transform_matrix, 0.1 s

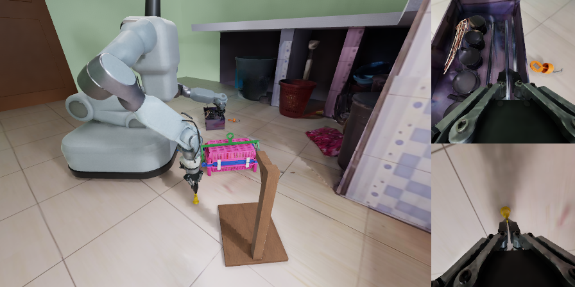R 213 -400 64, 4 -5 -100, 78 63 1, 5. L 323 567 84, -4 68 -73, 99 14 8, 8. Camera 328 -1060 712, -2 87 -49, 100 3 0
right matrix: -0.630 0.775 0.045 0.213 0.774 0.632 -0.046 -0.400 -0.064 0.006 -0.998 0.064; gripper: 0.005
left matrix: -0.162 0.986 -0.039 0.323 0.716 0.144 0.683 0.567 0.679 0.083 -0.729 0.084; gripper: 0.008

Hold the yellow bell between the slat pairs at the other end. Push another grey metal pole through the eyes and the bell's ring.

right matrix: -0.631 0.775 0.044 0.213 0.773 0.633 -0.046 -0.400 -0.063 0.005 -0.998 0.079; gripper: 0.000
left matrix: -0.158 0.987 -0.036 0.324 0.716 0.139 0.684 0.566 0.680 0.082 -0.729 0.111; gripper: 0.000
